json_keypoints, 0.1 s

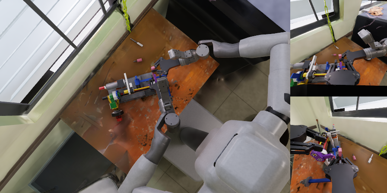R 461 -119 117, 55 80 -25, 80 -59 -9, 7. L 423 -91 196, 70 -52 -50, -60 -80 0, 29. Camera 368 78 1330, 3 -6 -100, -78 -62 1
{"right": {"points": [394.9, -214.0, 147.6, 450.2, -110.7, 118.3, 471.7, -126.3, 115.8]}, "left": {"points": [339.7, -29.3, 255.8, 408.5, -111.1, 196.0, 437.9, -71.7, 196.1]}}

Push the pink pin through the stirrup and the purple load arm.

{"right": {"points": [390.5, -209.6, 153.5, 448.7, -109.2, 121.3, 464.9, -120.9, 120.6]}, "left": {"points": [339.4, -29.4, 256.2, 408.6, -110.7, 196.3, 437.3, -72.2, 196.5]}}
